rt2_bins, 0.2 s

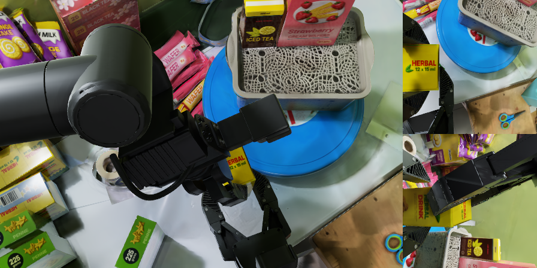R 398 14 215, 82 51 -25, 52 -85 -1, 63. L 402 19 260, 19 -31 -93, -85 -52 0, 65. Camera 218 28 997, 30 6 -95, 19 -98 0

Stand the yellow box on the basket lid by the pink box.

0 128 128 128 128 128 127 207 128 128 128 128 128 128 197
